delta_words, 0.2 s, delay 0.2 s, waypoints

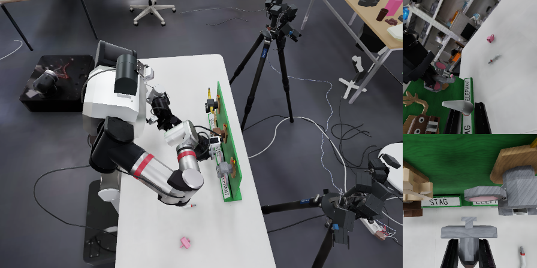R 21 1048 617, 46 88 11, 11 7 -99, 21. L -164 1072 758, 38 21 -90, -60 80 -7, 13. Camera 1285, 0 82 57, 100 0 0

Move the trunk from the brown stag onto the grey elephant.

R right 6 down 17 near 80 tipnear 4 ccw 1 tipright 2 close 21 L right 0 tipaway 0 close 13
